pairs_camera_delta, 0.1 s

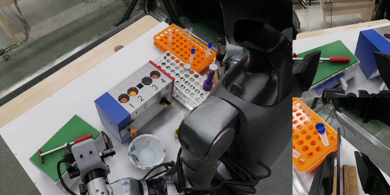R 273 -146 888, 1 -36 93, 100 1 -1, 29. L -151 109 637, -35 -61 71, 93 -31 19, 82. Camera 773, 0 -55 -84

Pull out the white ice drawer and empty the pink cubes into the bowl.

R: position x=+0 y=-21 z=-27 rotation rx=+0.4 ry=-1.7 rz=-1.6 grip=+1 | L: position x=+0 y=+0 z=+0
